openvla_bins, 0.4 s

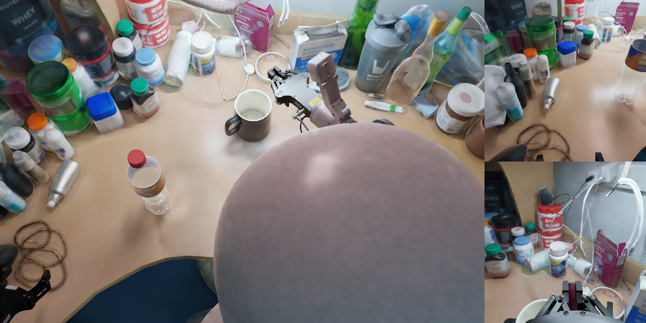R 71 -189 939, -63 -63 45, 77 -59 24, 9. L -407 214 814, 11 -51 85, 99 13 -6, 69. Camera 968, 0 -42 -91

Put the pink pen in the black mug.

92 142 162 148 121 151 0 128 128 128 128 128 128 255
